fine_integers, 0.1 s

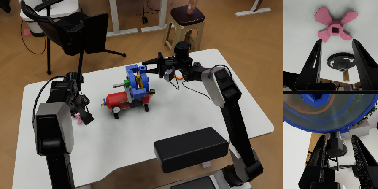R 506 -64 178, 16 99 -4, 26 0 96, 37. L 427 273 60, 16 7 -99, -47 88 -1, 42. Camera -51 109 805, 55 -16 -82, -27 -96 0
50575,-6440,17756,-4668,-21658,-21252,3708,42736,27260,5976,-7246,28811,456,4206

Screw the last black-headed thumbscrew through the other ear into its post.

50921,-6944,17156,-3026,-20809,-20853,3740,42730,27275,5978,-7262,28804,444,4222
